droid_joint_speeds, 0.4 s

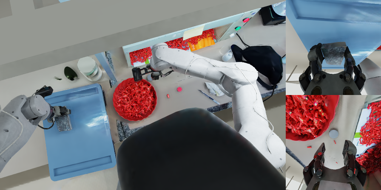R joints -23 -56 10 -78 -34 -33 69, 446 -150 71, 3 11 -99, 99 -17 1, 59. L joints -33 -40 58 -91 -34 13 -49, 407 354 168, -1 -3 -100, -10 -99 3, 67. Camera 192 16 1040, 17 -7 -98, -39 -92 0

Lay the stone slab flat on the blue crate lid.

[0.01, 0.00, -0.01, 0.01, 0.00, 0.00, -0.01, 0.52, 0.13, -0.05, 0.02, 0.23, 0.13, -0.30, 0.02, 0.78]
